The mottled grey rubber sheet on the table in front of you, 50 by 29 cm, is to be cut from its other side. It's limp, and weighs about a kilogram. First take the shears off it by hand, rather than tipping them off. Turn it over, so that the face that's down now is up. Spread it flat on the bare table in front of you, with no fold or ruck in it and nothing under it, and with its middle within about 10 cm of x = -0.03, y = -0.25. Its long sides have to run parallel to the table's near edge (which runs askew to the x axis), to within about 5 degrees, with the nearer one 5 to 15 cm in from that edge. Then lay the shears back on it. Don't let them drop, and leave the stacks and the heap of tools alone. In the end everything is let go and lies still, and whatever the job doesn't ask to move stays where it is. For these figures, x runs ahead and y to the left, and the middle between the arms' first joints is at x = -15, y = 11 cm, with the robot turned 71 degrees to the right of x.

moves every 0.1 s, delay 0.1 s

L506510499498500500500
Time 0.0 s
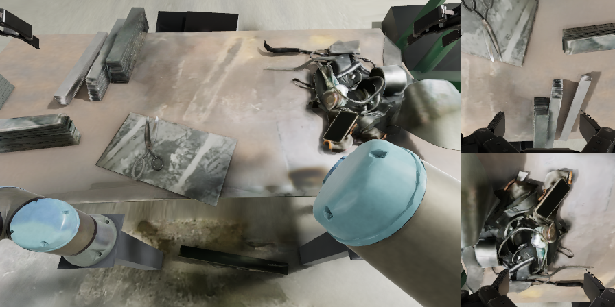C559 R623586383496589546400497499088 L374582377499587548400498500088

L512520497496499500500
L523540494492499500491
L530551493490498499491
L536561492489498499485
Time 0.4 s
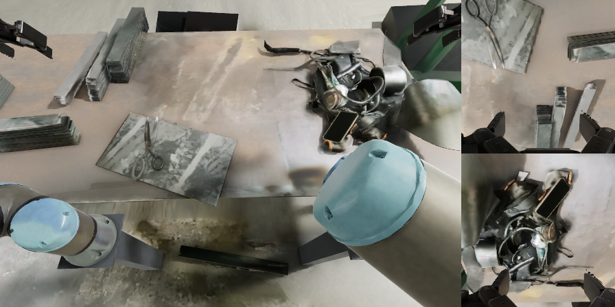C559 R623586383496589546400497499088 L381593375499591541400499499079

L537562491488498499494
L537563491488498499488
L537563492488498499494
L537563492488498499488
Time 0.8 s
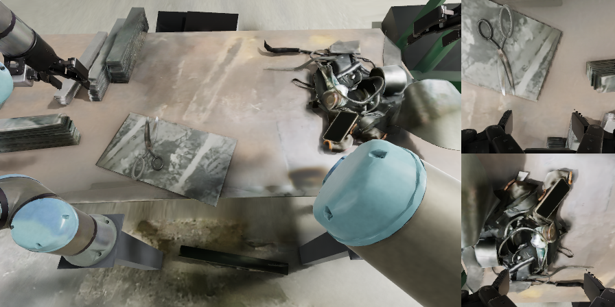C559 R623586383496589546400497499088 L394616372499596527400500497067

L538563491488498499493
L537563491488498499488
L536563492488498499493
L534565492490498500492
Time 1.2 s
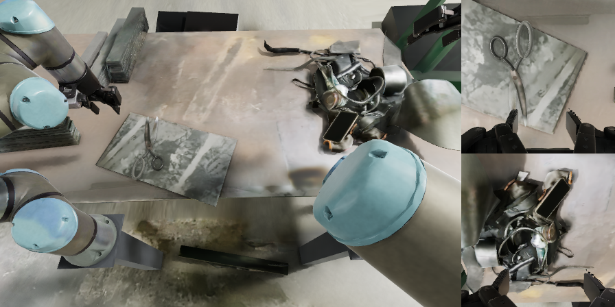C559 R623586383496589546400497499088 L408639369500599513400500494054

L532566492491498500500
L528565493493499500500
L525563494494499499500
L519549495496499500500
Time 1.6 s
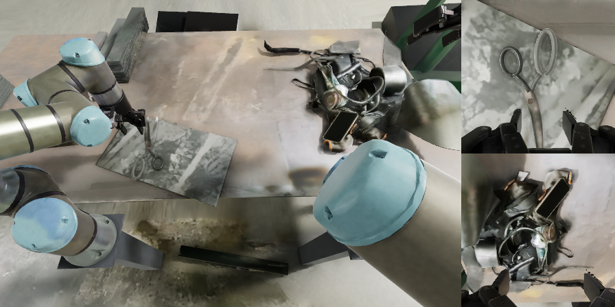C559 R623586383496589546400497499088 L418662367500600503400500492052

L514536496497499500500
L507517499
L502508499
hold
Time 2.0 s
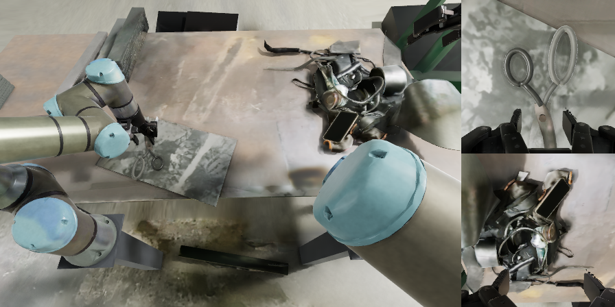C559 R623586383496589546400497499088 L422671366500600500400500492052

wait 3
L500513500
L500526501
L499534501
L499531501
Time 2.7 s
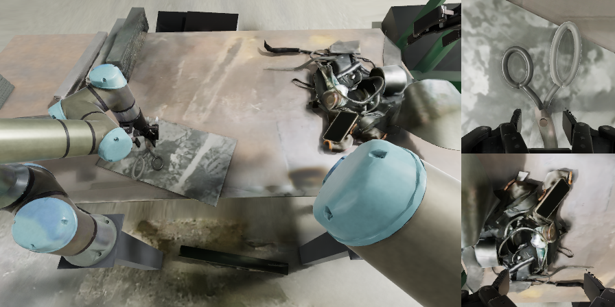C559 R623586383496589546400497499088 L422678366500600500400500492052

L499523500
L500518500
L500509500
L500504500
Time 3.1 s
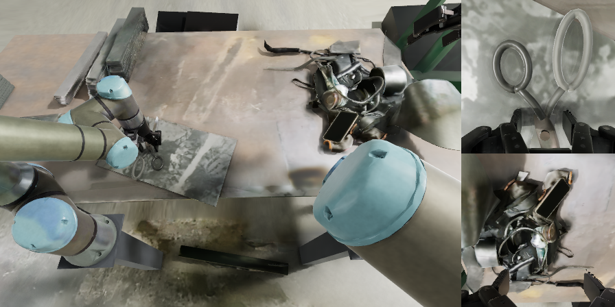C559 R623586383496589546400497499088 L421685366500600500400500492052

hold
hold
L500500499500500500460
L500500499500500500460
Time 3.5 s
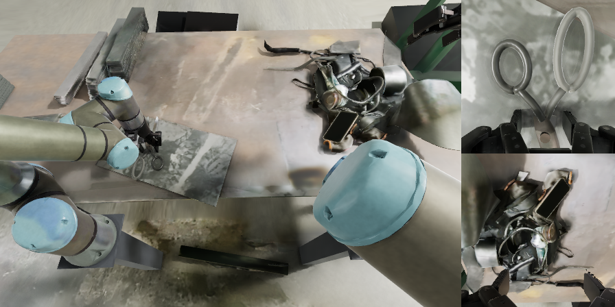C559 R623586383496589546400497499088 L421685366500600500400500492051

L500500499500500500460
L500500501500500500464
L499498499500500500474
L500499500500500500476
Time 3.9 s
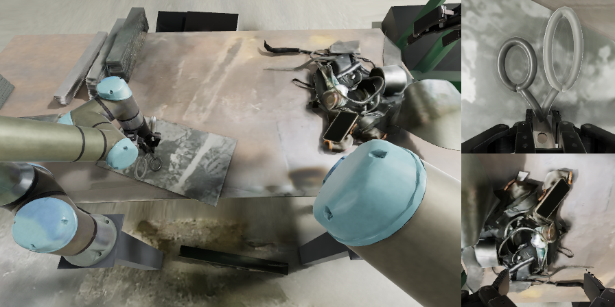C559 R623586383496589546400497499088 L421685365500600500400500492024

L500500500
L500500500
L500500500500500500514
hold
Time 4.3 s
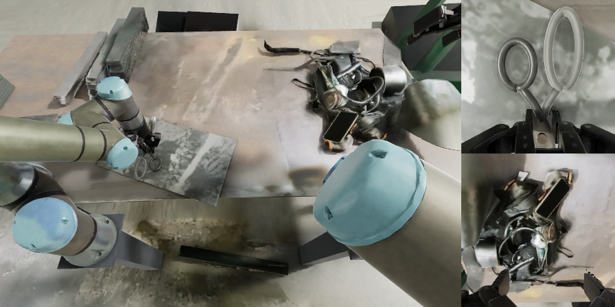C559 R623586383496589546400497499088 L421685365500600500400500492024

hold
L501500501500500500493
L501500500500500500486
L500500500500500500487
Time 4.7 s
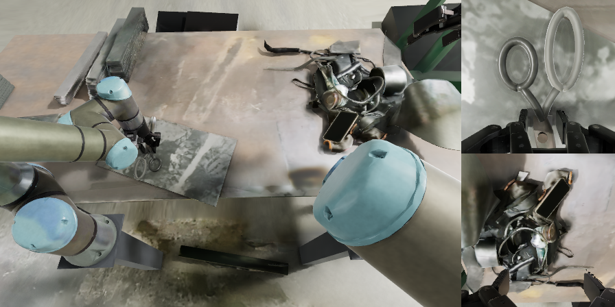C559 R623586383496589546400497499088 L421685365500600500400500492024

hold
hold
L500489500500500500476
L500478500500500500476
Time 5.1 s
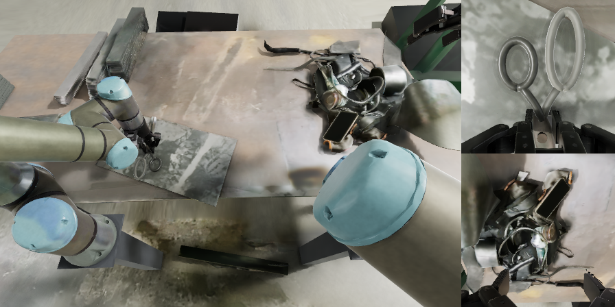C559 R623586383496589546400497499088 L421684365500600500400500492024

L493469511500505499476
L486470521500509499490
L472475540500517500490
L465480550500521500490
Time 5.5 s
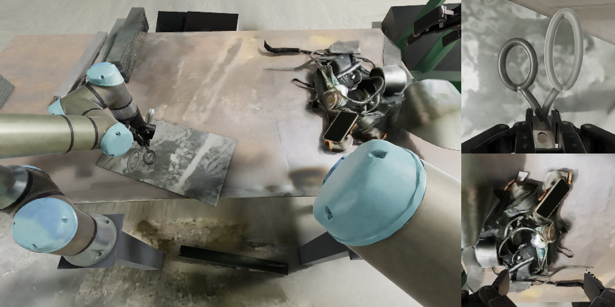C559 R623586383496589546400497499088 L417674371500600500400500502024

L458488560500527500490
L457494560500529500490
L457499560500530500490
L457500560500529500490
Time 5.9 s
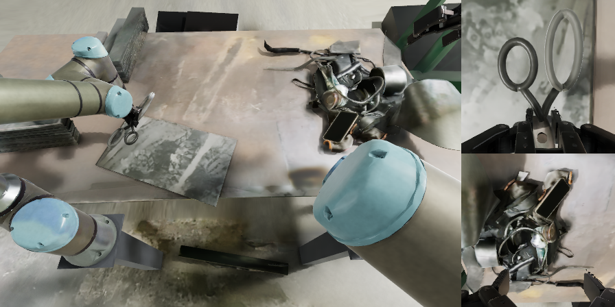C559 R623586383496589546400497499088 L401670393500600500407500537024

L457500560500529500490
L457501559500530500490
L462510552500524500490
L467519545500518500490
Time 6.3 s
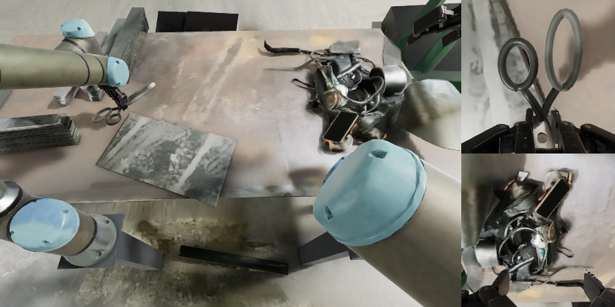C559 R623586383496589546400497499088 L386671415500600500426500567024

L477528533500509500490
L481530527500505500490
L490525514
L494518508
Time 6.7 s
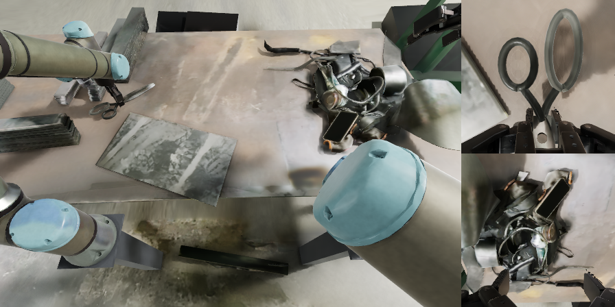C559 R623586383496589546400497499088 L379681425500600500432501573024

L499513502
L499514500
L499509499
L499504499
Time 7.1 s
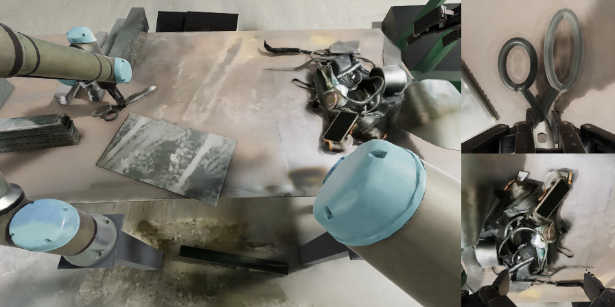C559 R623586383496589546400497499088 L379685425500600500432500573024

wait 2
L500502500
L500503500
R490507500499497499500 L500502500500500500529
R480513500498495499500 L500500500500500500528
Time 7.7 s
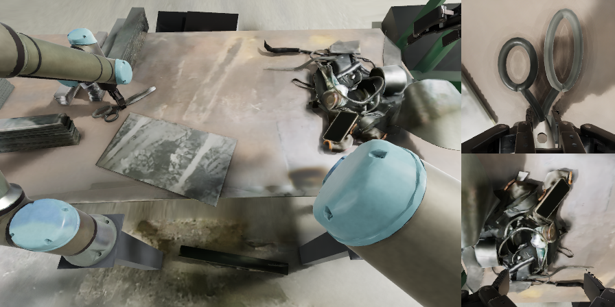C559 R622586383496589546400497498088 L379686425500600500432500573024

R460526500497490497492 L500499500500500500528
R449532500496487496492 L500498500500500500520
R439539500495484496487 L500486500500500500508
R439540500495484496494 L500474500
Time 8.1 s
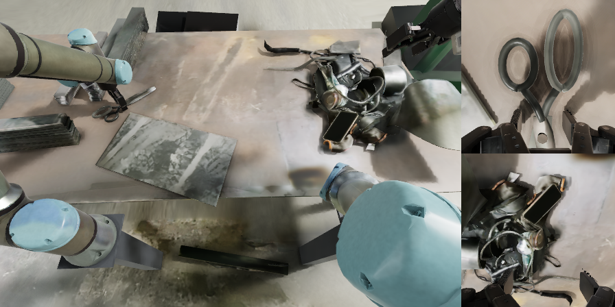C559 R606597383493591540401501483080 L379685425500600499432501573052

R439541500495484496489 L503459499
R438541500495484495494 L506453498
R438541501495484496489 L511462496501489500500
R438541501495484496494 L513476495501479500500
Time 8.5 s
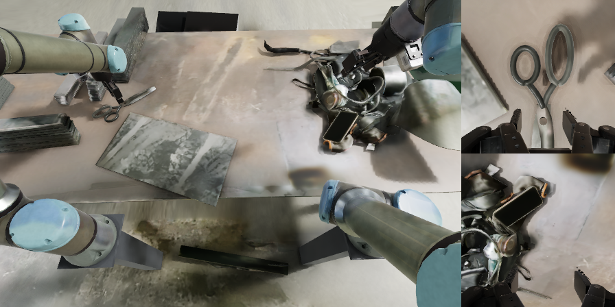C559 R583611384491594533407504463069 L381670424500600500430500572052

R439541500494484496489 L517490492500469500495
R438541500494484495493 L518493491500466500495
R438541500495484495488 L521496489500464500492
R438541500495484496494 L522497489500464500500
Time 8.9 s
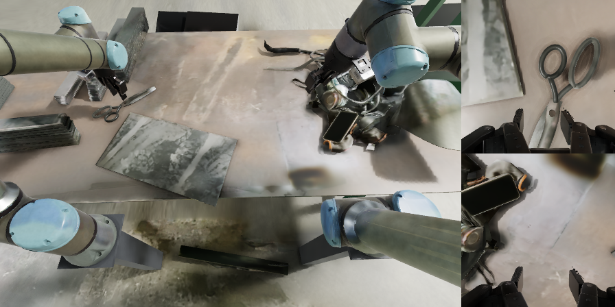C559 R561626384490596525417506445058 L387667421500600500407500537047

R439541499495484496489 L524498488500464500494
R439540500495484496494 L524499488500464500500
R438540501495484495489 L524499488500464500494
R438540501495484495494 L523499489500464500500
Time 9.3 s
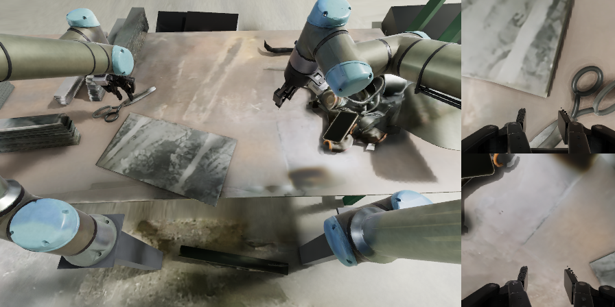C559 R539641384491598516430506429046 L395667417500600500400500492041

R438540501495484495489 L523498489500464500494
R439539500495484496494 L523498489500464500500
R438539501495484496490 L524499489500464500495
R438540501495485496495 L523500489500463500500
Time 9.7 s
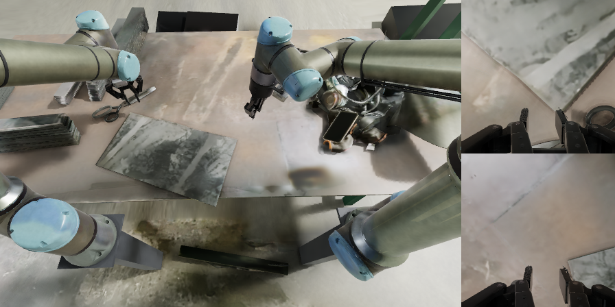C559 R516655384495600508446504416035 L403666413500600500414500448035

R438540501496486497500 L522503489500464500495
R439540501496488497500 L521506489500466500500
R440539500497489497500 L524518488500468500500
R441538500497489497500 L528528486500470500500
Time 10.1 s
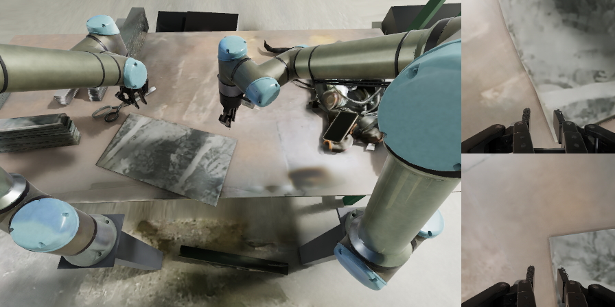C559 R494670385498600502460501408030 L411669409500600500445500417030

R455530500498492498500 L524531488500475500500
R468521500498494498500 L519527490500481500500
R485510500499497499500 L509515495500490500500
R493504500 L504507497500496500500
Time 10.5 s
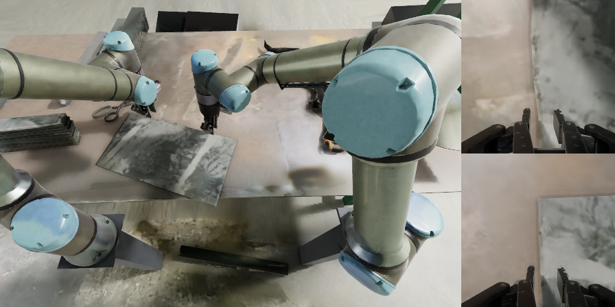C559 R481678385500600500468500405030 L419678405501600500468500405030

hold
hold
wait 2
R497510503 L500510501
R493519506 L500520502
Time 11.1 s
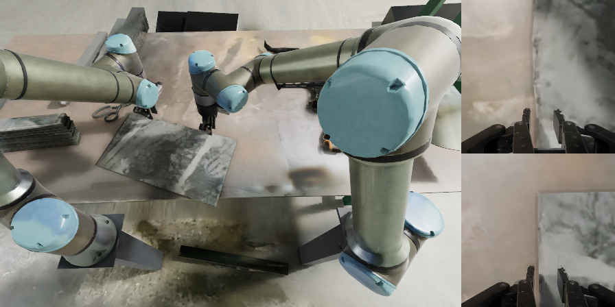C559 R481679385500600500469500405030 L419679405501600500468501405030

R494519505 L500520501
R497511502 L500512500
R499504500 L500505500
R500504499 L500504500
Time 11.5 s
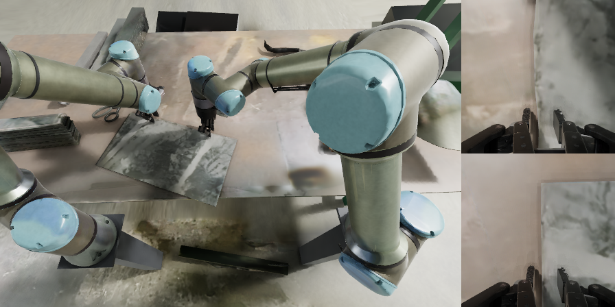C559 R479684386500600500469500405030 L419684405501600500468501405030

R500502499 L500503500
hold
hold
hold
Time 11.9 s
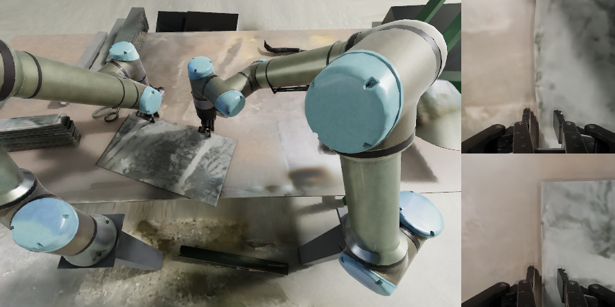C559 R479685386500600500469500405030 L419685405501600500468500405030

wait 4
R500501500
R500502500 L500501500
R500502500
hold
hold
hold
R500499500 L500498500
R500497500 L500497500
R500497500 L500497500
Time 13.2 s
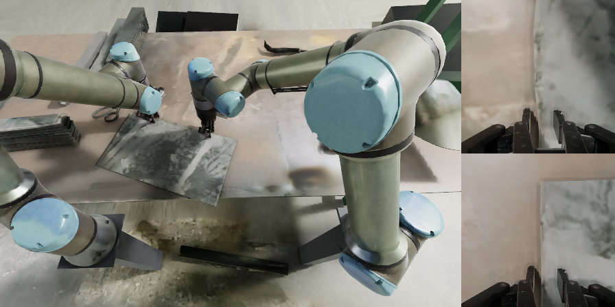C559 R479685386500600500469500405030 L419685405500600500468500405030

R500497500 L500497501
R500497501500500500470 L501497501500500500470
R500497501500500500470 L501497501500500500470
R499498501500500500471 L501498501500500500471
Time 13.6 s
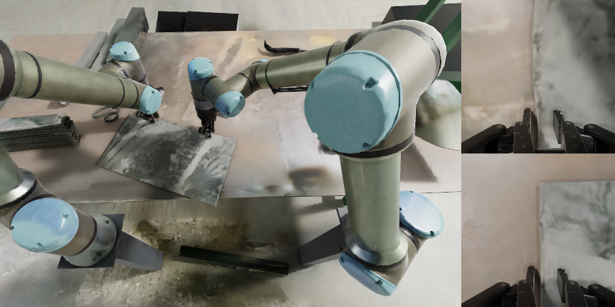C559 R479685386500600500469500405014 L419684405500600500468500405014

R499499501500500500486 L500499500500500500486
R499499501500500500491 L500500500500500500491
R499500501500500501491 L500500500500500500491
R499500501500500501491 L500500500500500500491
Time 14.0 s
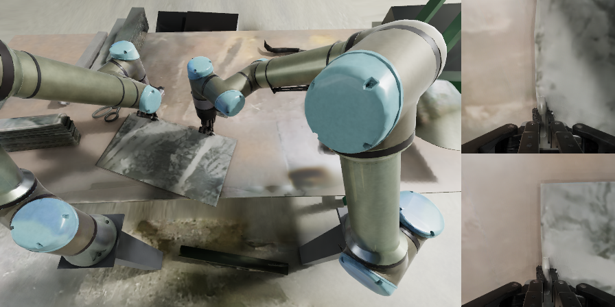C559 R479685386501600500469500405010 L419684405500600500468500405010

hold
hold
hold
R505489504 L505489502
R511478508500499500491 L511478505500499500491
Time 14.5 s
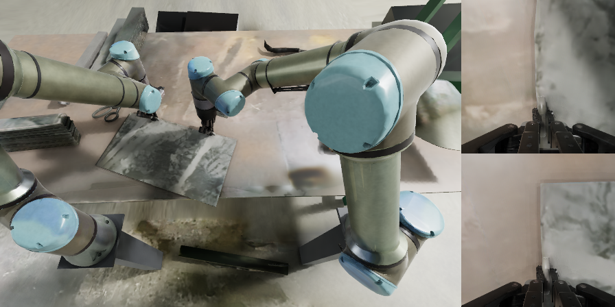C559 R479684386500600499469499405010 L419684406500600500469500405010

R520462515500498500491 L520462510500498500491
R525455520500497500491 L524456513500497500491
R531454534501496500491 L529455523501495500491
R533460543502494500491 L531460530501494500491
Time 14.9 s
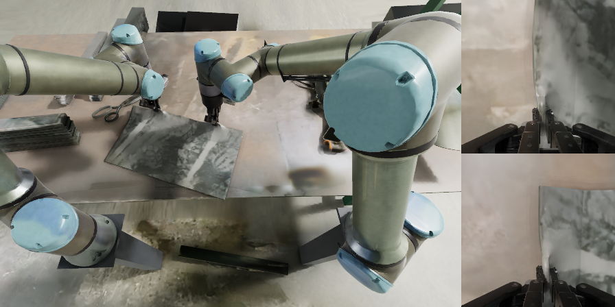C559 R488670393500600499472499404010 L427669410500600500472500404010

R536469556502493500491 L533469539501493500491
R536474560502492500491 L533475542501493500491
R537477564502492500491 L534479545501492500491
R536479563502492500491 L534479545501492500491
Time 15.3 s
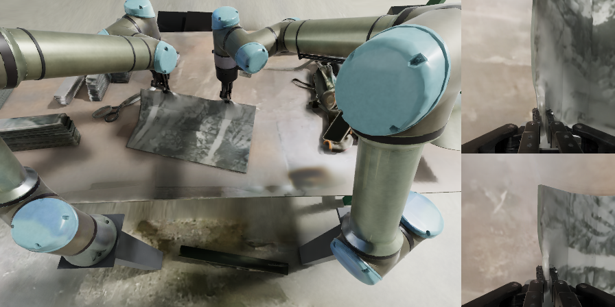C559 R501659413500600502481502402010 L438658425500600502481502402009

R536479563501492500491 L534480545502492499491
R535480563501492500491 L534480545502492499491
R535477562501492500491 L534477544502492500491
R534474561502492500491 L534474543501492500491
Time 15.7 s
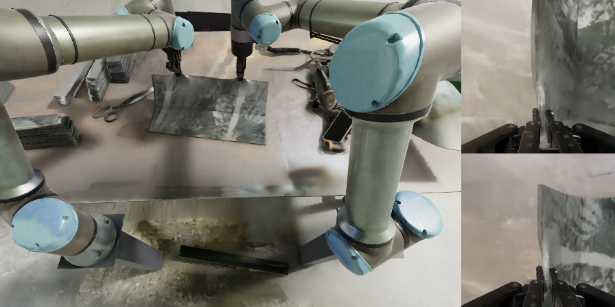C559 R514651436500600504491504400010 L451650442501600504492504400009

R530464555502493500491 L530464538502493500491
R527456549503494500491 L527457533503494500491
R520445535504496500491 L520445525504496500491
R515441526504497500491 L516441519504497500491
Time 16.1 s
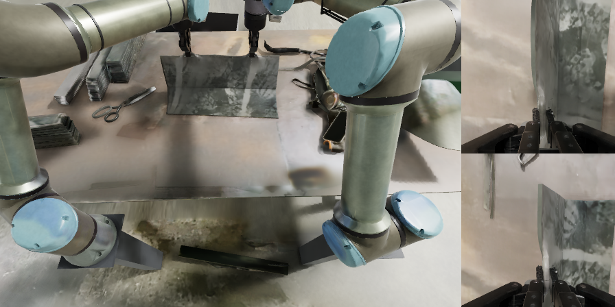C559 R524636454500600507499507400010 L461635454500600507499507400009

R509436514504498500491 L510436511504498500491
R508433510505498500491 L509435507505499500491
R506454483505499500491 L507455482505499500491
R505473461506499500491 L507472459506499500491
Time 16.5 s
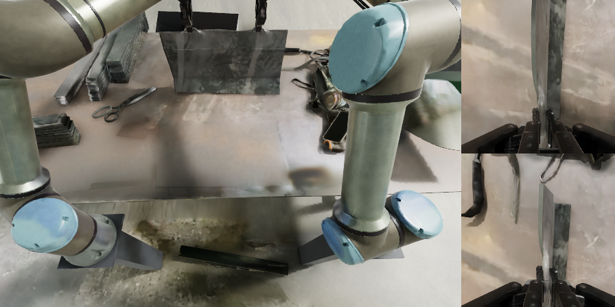C559 R528614457500599513501513401010 L464613456500599513501513401010

R503502441504500500491 L505501439504500500491
R501514439504500500491 L503514439504500500491
R500527438 L502527439
R501529439502500500491 L502529440503500500491
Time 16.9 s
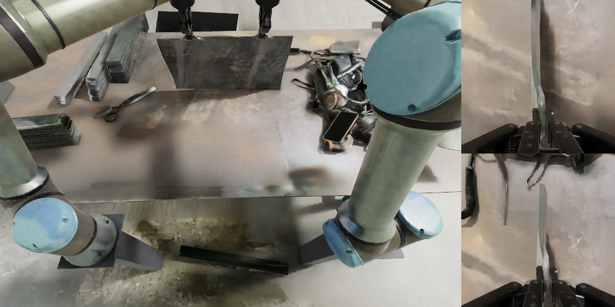C559 R529617435500598518501518402010 L465617434500598518502518402010

R501532441502500501491 L503531441
R501533441 L503532441
R501534442502500500491 L503533443502500500491
R500535443 L502535443
